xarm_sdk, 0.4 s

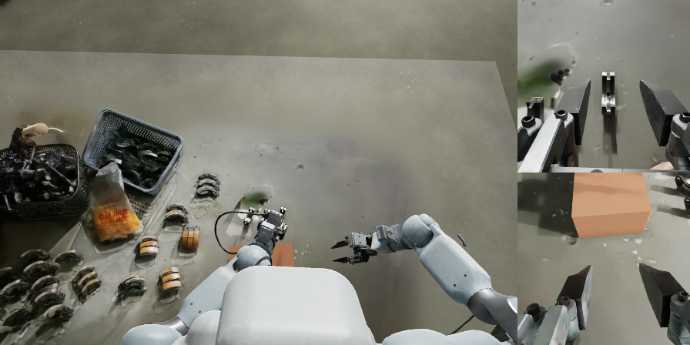R 357 -200 148, -4 70 -71, 100 6 0, 42. L 489 -15 131, 72 -26 -64, -35 -94 -1, 42. Camera -1 30 1442, 45 2 -89, 3 -100 -1
right.set_servo_cartesian([357.1, -199.9, 148.0, 179.9, -44.6, 93.7])
right.set_gripper_position(351)
left.set_servo_cartesian([488.6, -15.3, 131.2, -179.2, -49.9, -20.9])
left.set_gripper_position(349)

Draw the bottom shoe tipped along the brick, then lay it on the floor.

right.set_servo_cartesian([357.2, -199.8, 148.2, 179.8, -44.6, 93.8])
right.set_gripper_position(352)
left.set_servo_cartesian([477.2, -14.6, 154.4, -179.6, -50.1, -20.6])
left.set_gripper_position(355)
